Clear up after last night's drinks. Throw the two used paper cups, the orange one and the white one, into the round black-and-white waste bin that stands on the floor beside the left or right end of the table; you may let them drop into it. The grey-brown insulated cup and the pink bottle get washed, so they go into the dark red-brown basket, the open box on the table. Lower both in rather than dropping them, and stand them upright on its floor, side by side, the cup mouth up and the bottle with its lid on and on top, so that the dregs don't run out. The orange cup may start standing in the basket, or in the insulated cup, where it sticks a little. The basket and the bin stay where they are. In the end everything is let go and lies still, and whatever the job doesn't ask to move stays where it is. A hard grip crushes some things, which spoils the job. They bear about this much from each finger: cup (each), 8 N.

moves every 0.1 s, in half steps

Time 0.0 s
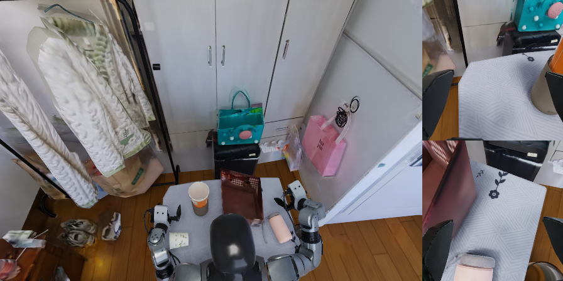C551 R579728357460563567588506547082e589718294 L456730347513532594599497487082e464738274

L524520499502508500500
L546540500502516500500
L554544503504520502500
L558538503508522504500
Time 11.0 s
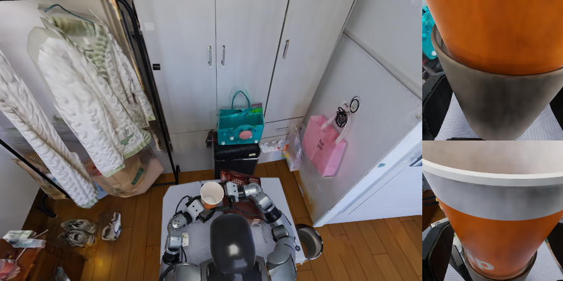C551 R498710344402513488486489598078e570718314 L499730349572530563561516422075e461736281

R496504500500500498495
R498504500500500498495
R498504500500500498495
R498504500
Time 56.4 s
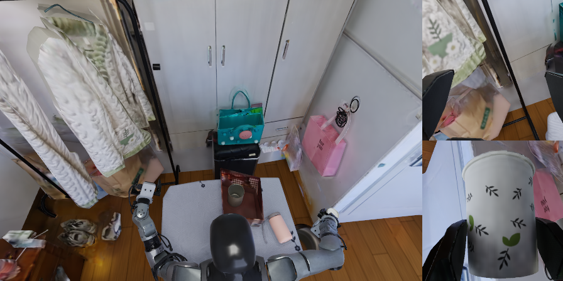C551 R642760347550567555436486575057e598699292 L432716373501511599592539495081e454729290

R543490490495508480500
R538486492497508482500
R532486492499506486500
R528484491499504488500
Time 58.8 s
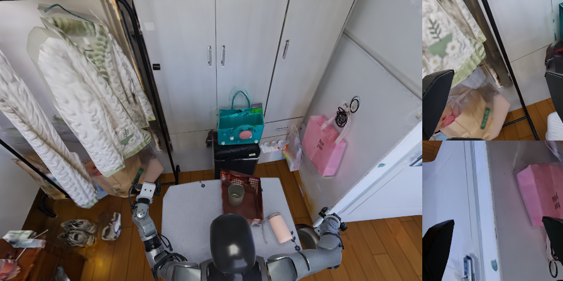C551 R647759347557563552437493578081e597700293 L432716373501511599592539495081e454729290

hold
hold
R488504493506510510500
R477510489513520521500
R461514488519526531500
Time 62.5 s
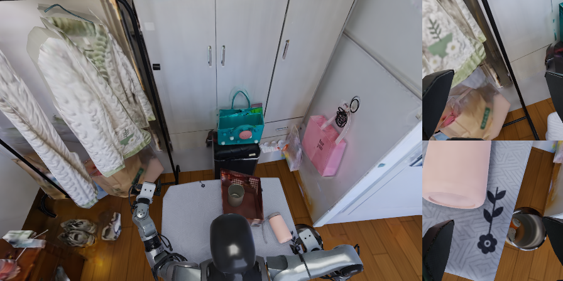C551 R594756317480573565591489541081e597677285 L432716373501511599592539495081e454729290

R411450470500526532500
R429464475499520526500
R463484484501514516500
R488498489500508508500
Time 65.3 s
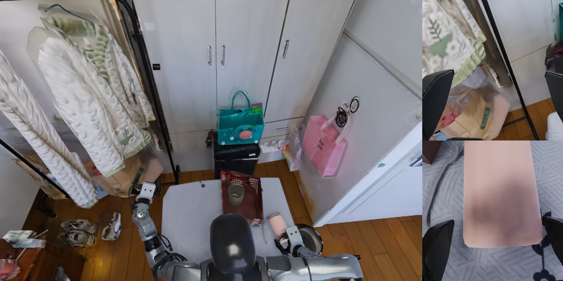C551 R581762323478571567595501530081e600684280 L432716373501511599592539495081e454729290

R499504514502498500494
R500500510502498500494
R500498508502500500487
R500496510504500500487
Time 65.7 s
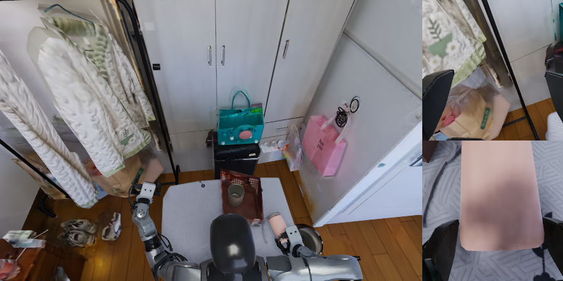C551 R581763323478572566595501530070e600685279 L432716373501511599592539495081e454729290

R500496510504500500487
R498494510504498500487
R500496508502500500487
R500496506502500500487
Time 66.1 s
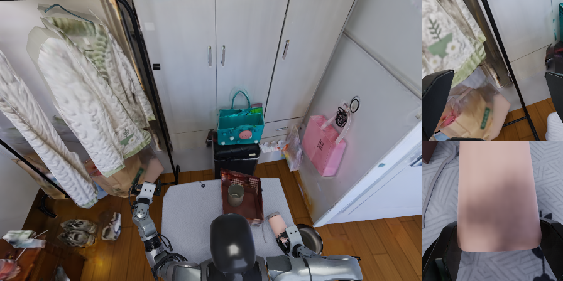C551 R581763323478572566595501530062e600685279 L432716373501511599592539495081e454729290

R500496506502500500494
R498496506502500500494
R500496504502500500494
R500498502502500500504
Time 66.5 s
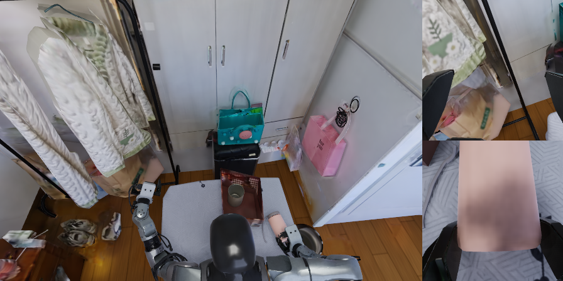C551 R581763324478571567595501530062e600686279 L432716373501511599592539495081e454729290

hold
hold
hold
hold
R500474498 L522500501502514510500
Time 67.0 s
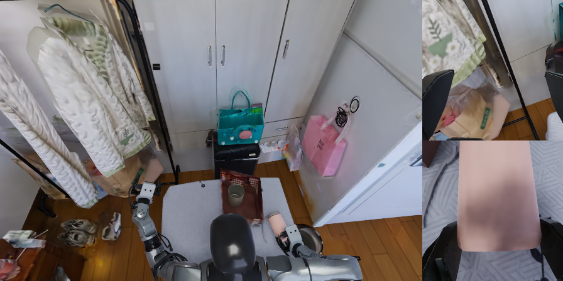C551 R582762324478571567595500531062e599684281 L432716373502511599592539494081e454728290

R500446498 L546500500501528518500
R494424504508494506500 L560502499501536524500
R489416515521490513500 L564502497501538524500
R489418515529486517500 L564502495503540524500
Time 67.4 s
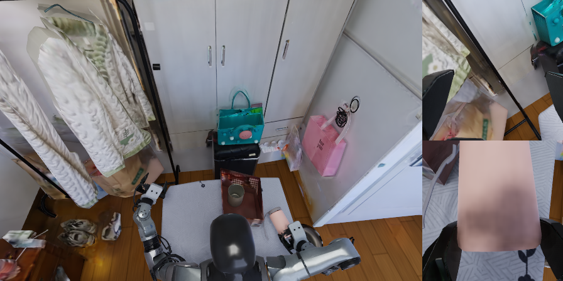C551 R581750325472566570593500537062e595675288 L442716373520512597583551477081e453728289

R487420513533482518500 L564502493503540524500
R483426511531478516500 L565502489503540524500
R476432507529472513500 L565502485503540524500
R464444506527470511500 L565502481503540524500
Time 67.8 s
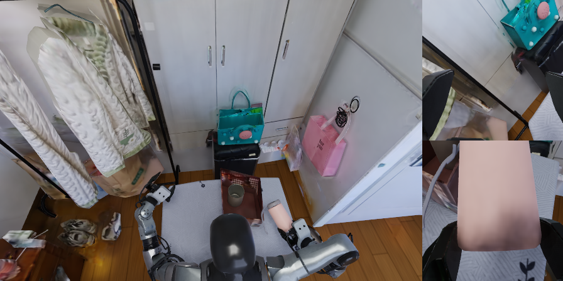C551 R577737329457548576587501549062e594673290 L453716372541515590566563459081e451727288

R458452508527468511500 L563504477503540522500
R447464509526464509500 L563502475503540522500
R443470513526464507500 L561500473503540520500
R435478513524462505500 L562498469503540520500
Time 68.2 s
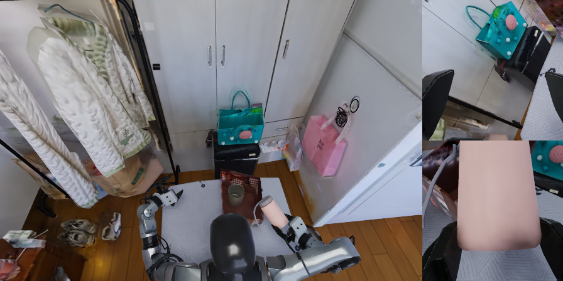C551 R568730331439532572576497565062e596675288 L464717367559521578545571446081e450726289

R433486511522462503500 L562498465503540520500
R429488513522462499500 L562498461505540520500
R427490512524462497500 L562494459505542520500
R423494512524462495500 L560494457505542520500
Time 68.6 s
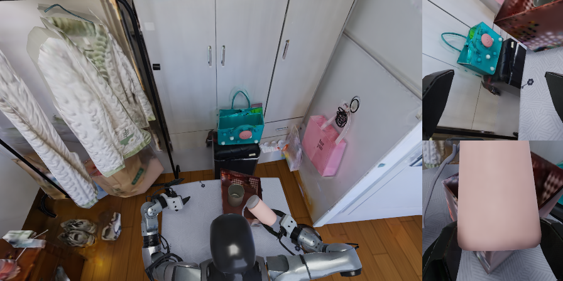C551 R555728334423522561559487580062e598680285 L475718361573528562522576439081e450724289

R419494512524464493500 L558494453505542520500
R416496508525464489500 L559496449503542518500
R414496506525464487500 L559494447503542518500
R416494502527466487500 L561490443503542516500e482474503
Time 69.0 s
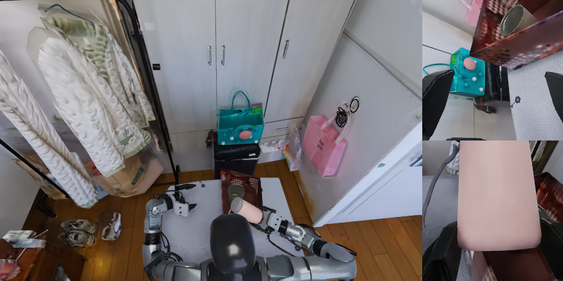C551 R541726336413517546540472587062e600691284 L486717353582537543496579438081e449723291

R416492500527468485500 L561490441503542516500e478468503
R420492494525470485500 L563488439503542514500
R428494493523472487500 L561484443502538510500
R446496493517480489500 L546488454500530508500
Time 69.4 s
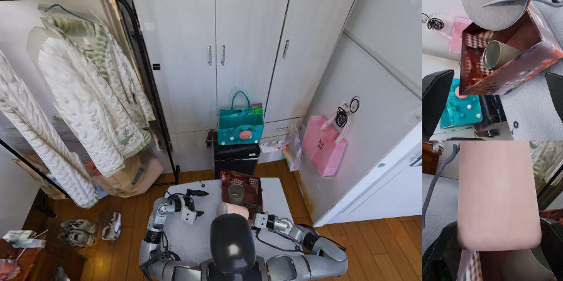C551 R527725336407518532522456587062e599698288 L497715343586545523474579444081e446718292

R470496497510490494500 L536490464500522506500e486472505
R486496497504496498500 L529490471500516502500e484470503
R492492500 L527488475500514502500
R494490500 L525486481500512498500
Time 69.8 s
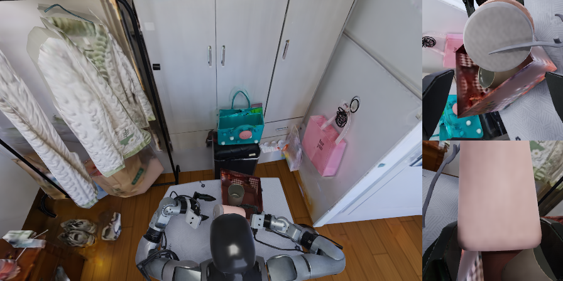C551 R525726335407520530518454587062e598700289 L502714338587548514465578447081e444714293

R494488500 L519488487500508500500
R494488502 L513492489498506500500
R494490502 L512492491500506500500e494482502
R498492502 L510492490500506498500e492480502
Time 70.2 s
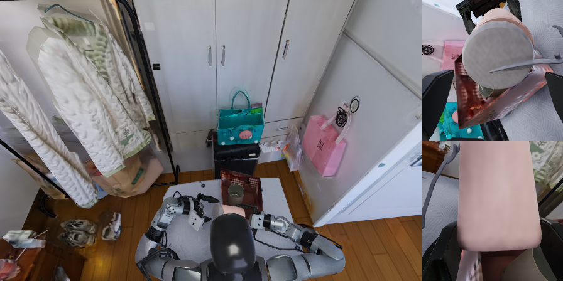C551 R525725335406519529518454587062e598700289 L505713335586549510462577449081e444713294

R500494502 L512492491500506498500
R500496502 L510490492
L504492498
L500494500
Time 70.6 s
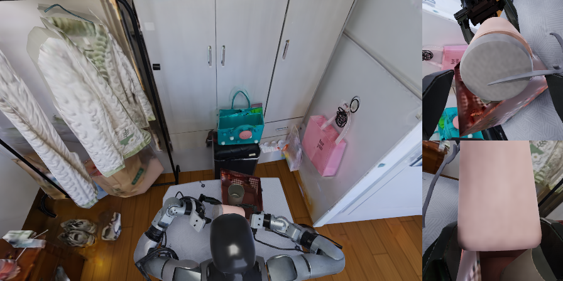C551 R525725335406519529518453587062e598700289 L507713334587549507460577450081e444711294

L500494502
L498494504
L498494504
L498494504
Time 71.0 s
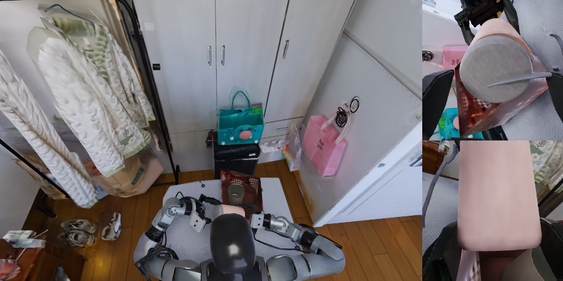C551 R525725335406518529518453587062e598700289 L507713333587549507461577450081e444711294

L498494504
L498496504
L498496504
hold
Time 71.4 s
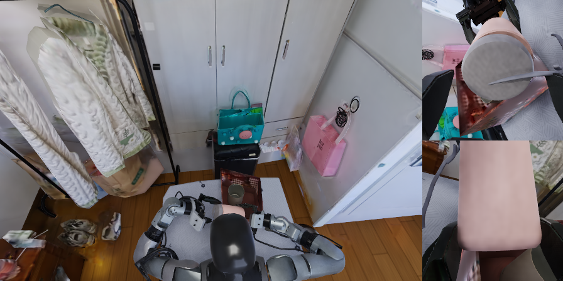C551 R525725336406518529518453587062e598700289 L507712334587548508462577450081e444711294

hold
hold
hold
L522510499500504500500
L540518498
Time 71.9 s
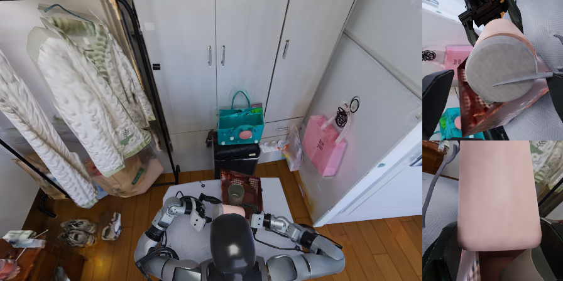C551 R525725336406518529518453587062e598700289 L508712334588547507462578450081e444712295

L538522498498504502500
L532524498
L530522501
L530520499
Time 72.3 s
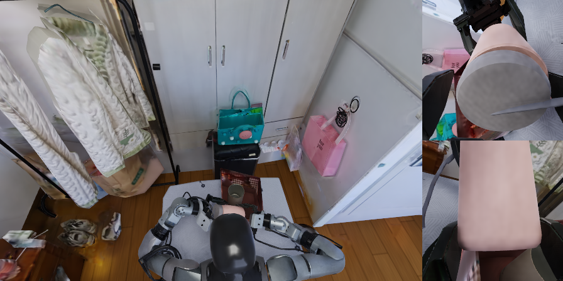C551 R525725336406518529518453587062e598700289 L514715334588548506461577450081e446714297

L524516499
L520514499
L518512499
L518512499
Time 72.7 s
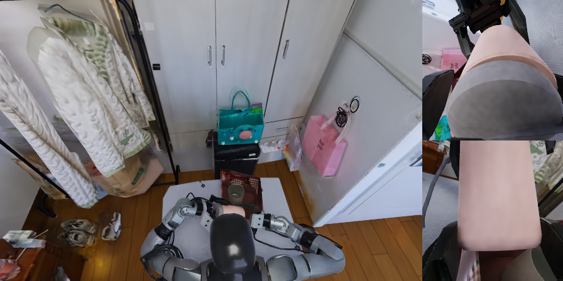C551 R525725336406518529518453587062e598700289 L517717335587548506461577450081e448715299

L518510499
L516510499
L516510499
L512508499500502500494
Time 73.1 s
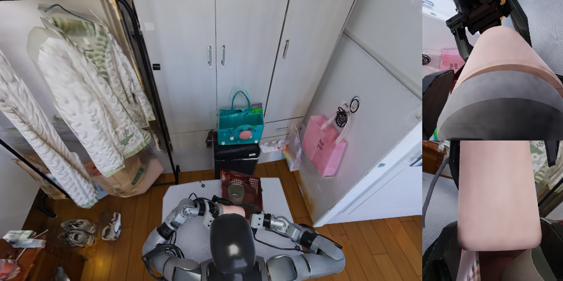C551 R525725336406518529518453587062e598700289 L519718335587548506461577450080e449716300

L508504496500502500494
L504502498500502500487
L504502498502500500487
L504502498502500500487
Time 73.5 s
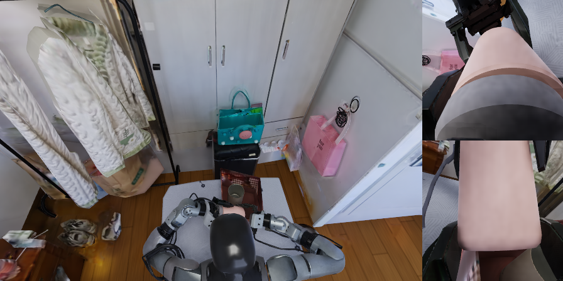C551 R525725336406518529518453587062e598700289 L520718335587548506461577450064e449716300

L504502498502500500487
L502504496500502502487
L502504496498502502494
L502504496498502500494
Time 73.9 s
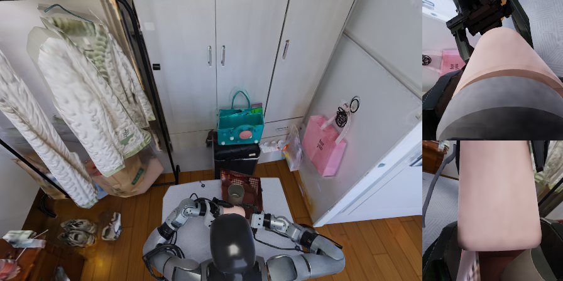C551 R525725336406519529518453587062e598700289 L520718335587548506461577450062e449716300

L502502498500502500494
L500502498500502500504
hold
hold
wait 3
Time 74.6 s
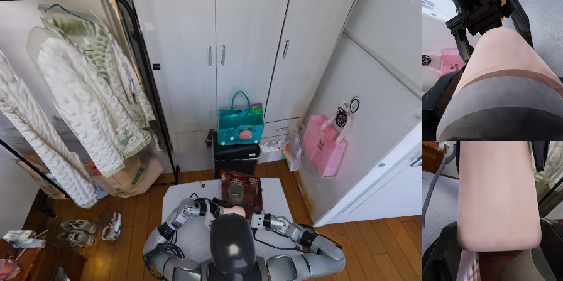C551 R525725336406519530518453587062e598700289 L520719335588548506461578450062e449716300

R498498498500500500520
R498498498500500500520
R502504502500500498513
R504508502 L502492506
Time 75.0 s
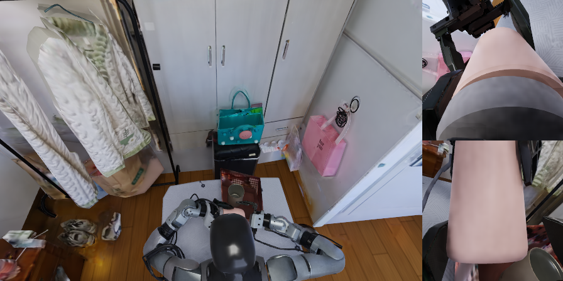C551 R524723335406517529518453586081e598700289 L520720334587549504459576450062e449716300

R504510502 L502492506
R504508500 L500494504
R504508500 L500494502
R502504500 L500494502
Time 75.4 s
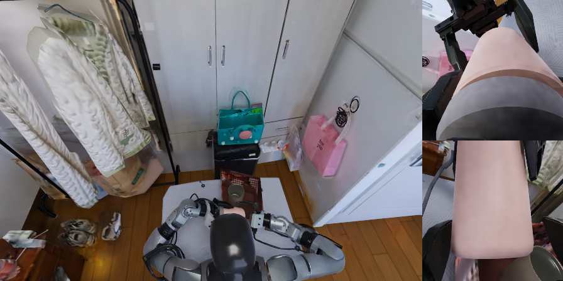C551 R524724336406518529518453586081e598700289 L520719334587548505460577450062e449716300

R502504500
R500504500
hold
hold
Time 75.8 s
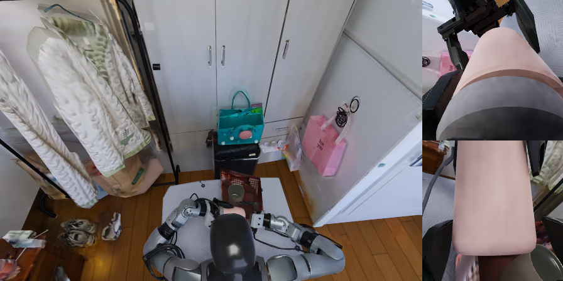C551 R525724336406518529518453587081e598699289 L520719334587548505460577450062e449716300

hold
hold
R524496491
R551492484498502500500
R569482479
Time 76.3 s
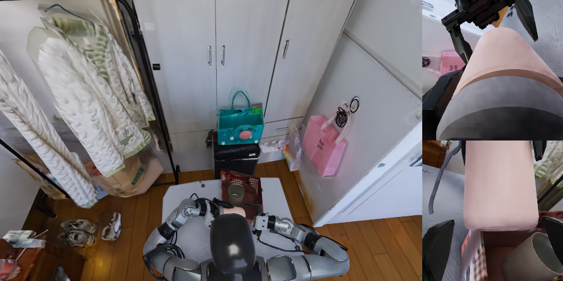C551 R531726333407522529517454587081e599695287 L520719334587548505460577450062e449716300

R571470479504500506500
R555470487506500508500
R549474518506508504500 L514492507498502508500
R552480547506518502500 L525484513495506516500
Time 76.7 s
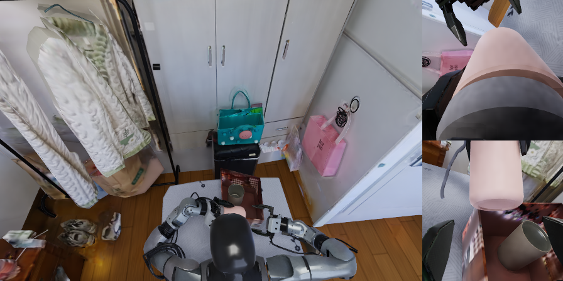C551 R541723332407521531519453586081e600687285 L521717335586550505458577452062e450715302

R561488563504524498500 L535482518493510522500
R544492544504518498500 L521498511491506516500
R540492550504518498500 L523498511491504518500
R541492558502522498500 L532492510491504522500
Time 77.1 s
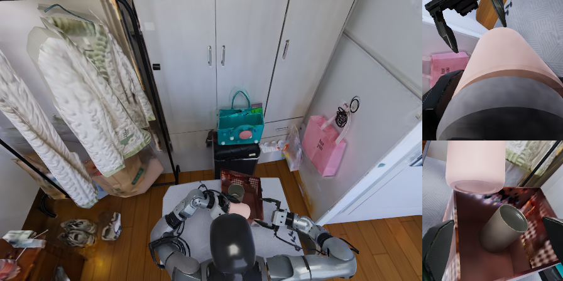C551 R548722340411522541526451583081e600687285 L526714338581559500448571452062e456710311

R552494577502528496500 L543478514493504526500
R539498554500520496500 L525494511493500520500
R539498554500520496500 L528496509495498522500e531452528
R545496560500524496500 L538494508497500526500e541440528
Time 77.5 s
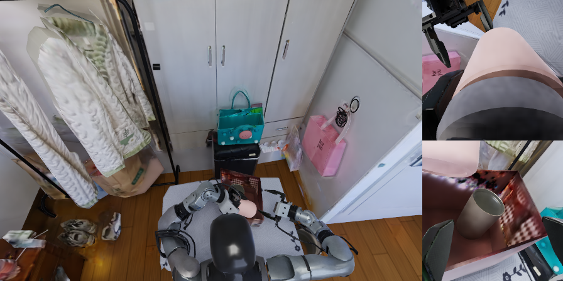C551 R555721350417524551534449579081e599690286 L533710339573569498439563453062e463702318

R552492575502528496500 L552484507497500528500
R542496552500522498500e500522504 L534498506495498520500
R542496552500522498500 L528502507497494522500
R547490560500524496500 L534500506501494524500
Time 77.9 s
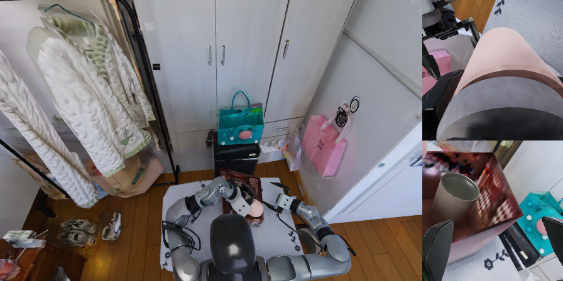C551 R561721360425525561543449574081e599693288 L540707339563577496430554453062e472693322

R554484575502528492500 L548494504507494528500e564436507
R542492552500520494500 L527502511505492520500e538448502
R544494548498520496500 L521508513503490520500
R547492556498524496500 L526514507505492522500
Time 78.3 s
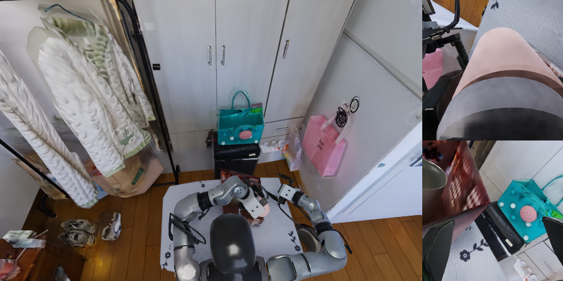C551 R568719370434527570550447568081e598696291 L547707338553585500424547454062e480684323

R557486569500530494500 L534508508509492526500
R544492546498522494500 L517506511507492518500
R527498521498512496500 L509516526513490523500
R512500507 L506524534519492531500e547468484
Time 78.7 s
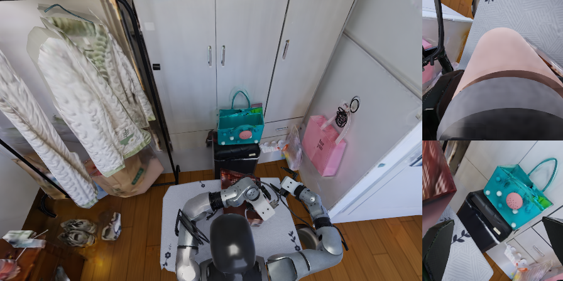C551 R574719377442530576556446563081e597697295 L551709339541591505419538455062e489680322

R506494504 L490536546518496535500e537472486
R504492504 L461546558514498533500
R504492504 L453546554509500526500
R504492504 L458552544505504524500
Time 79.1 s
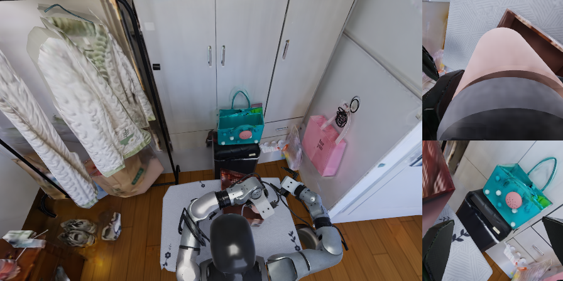C551 R574719377443530576556446563081e597697295 L547716346525596511413527459062e493679321

R502494502 L460562538501506524500
R500494502 L460572532499508526500
R500496502 L471574525497506524500
L479578519497504522500e530528497
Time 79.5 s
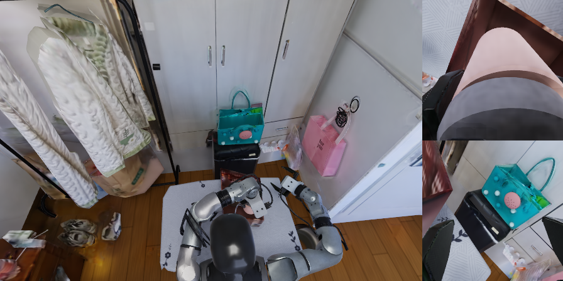C551 R574718377443529577556446563081e597697295 L543728349513599506408515463062e495684321

L485582515495504522500e536530494
L477576511495500520500
L472568507493500518500
L468554506497498516500
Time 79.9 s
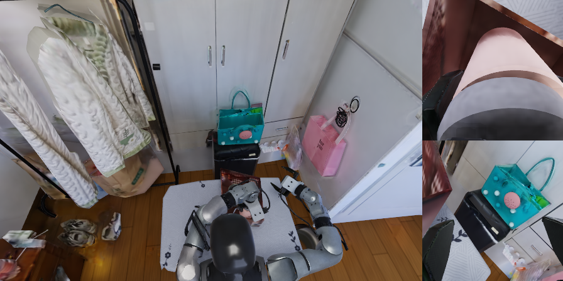C551 R574718377443529577556446563081e597697295 L541742349504600500407504465062e500690321

L474544505499500514500
L478530507501500512500
L486526509502500508500
L490524510504498506500
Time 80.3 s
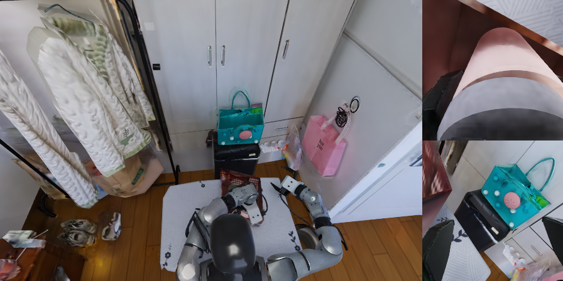C551 R574718377443529577556446563081e597697295 L539747348501600498406500465062e500693320

L492522510504498504500
L490520510506498504500
L492518510504500504500
L492518508504500506500
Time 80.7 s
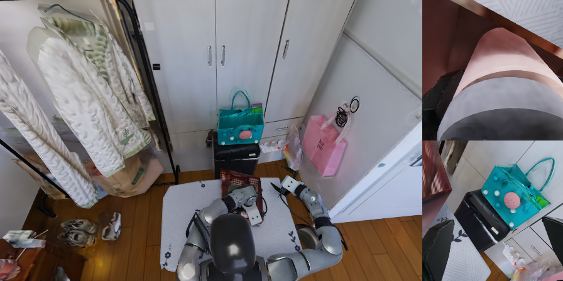C551 R574718377443529577556446563081e597697295 L539750348502600498406501465062e501695320

L490518510504498506500
L490514510506498506500
L490508510504500506500
L492504508504500506500
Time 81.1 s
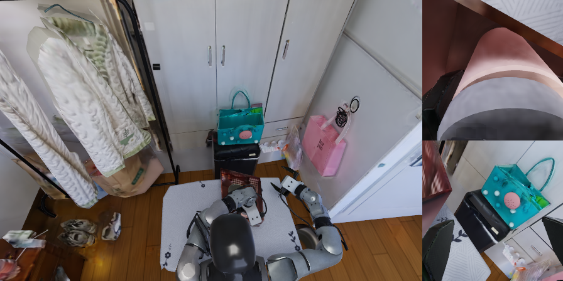C551 R574718377443529577556446563081e597697295 L539752349502600499406501465062e501696320

L490504508504500506500
L490502508504498506500
L490502506504498506500
L492502506
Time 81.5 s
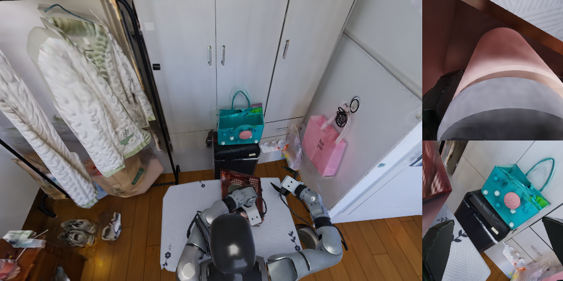C551 R574718377443529577556446563081e597697295 L539752349500600500407500465062e502696320

L494502504
L496500504
hold
hold
hold
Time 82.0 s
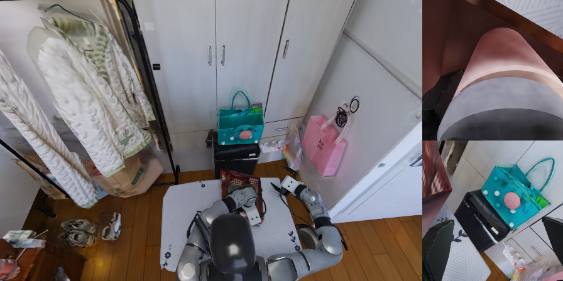C551 R574718377443529577556446563081e597697295 L538753349499600501407500465062e502696320

L500500500500500500520
L500500500500500500520
L500498500500500500513
hold
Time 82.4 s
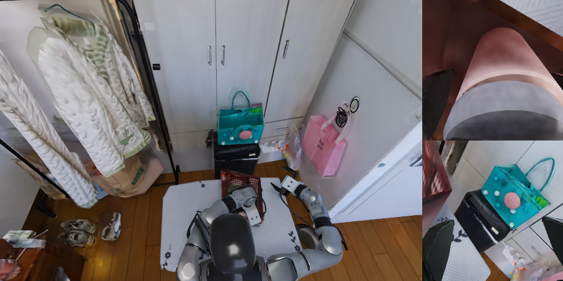C551 R574718377443529577556446563081e597697295 L538753349499600501407500464081e501696320

hold
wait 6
L500474500
L500448500
L502414500500500496500
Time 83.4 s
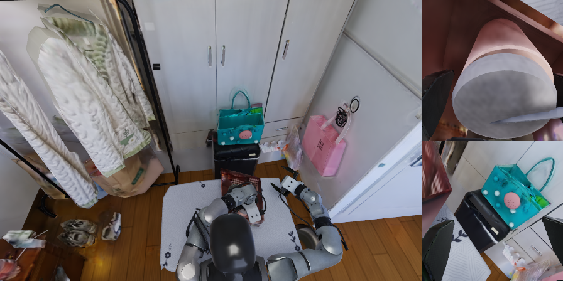C551 R574718377443529577556446563081e597697295 L537746351498600503407499464081e500692320

L500398498500498494500
L475400511503490486500
L449414524505482480500
L437438523505478482500
